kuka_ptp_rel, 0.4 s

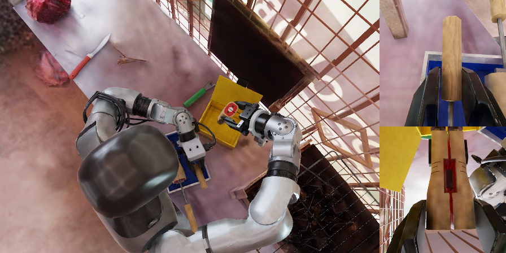R joints -121 -44 117 25 -91 10 -60, 307 29 181, -16 75 -64, -98 -21 0, 42. L joints -42 47 -50 -20 -27 22 -55, 156 -33 47, -30 -82 -49, -94 33 4, 18. Camera 89 -77 867, 16 20 -97, 78 -63 0

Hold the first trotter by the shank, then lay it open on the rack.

R: GRIP(0.0)
L: PTP_REL {A1 -0.02, A2 -0.04, A3 0.24, A4 0.15, A5 0.30, A6 -0.24, A7 -0.05}
L: GRIP(0.0)
